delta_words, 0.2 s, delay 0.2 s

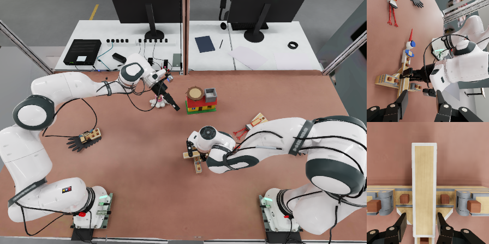R 104 996 265, -1 100 -1, -16 1 99, 51. L -40 745 451, 65 46 -60, 11 -85 -52, 46. Camera 1046, -1 90 44, 100 1 0

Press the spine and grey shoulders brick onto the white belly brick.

R left 2 down 1 away 4 tipaway 0 open 1 L right 0 open 1
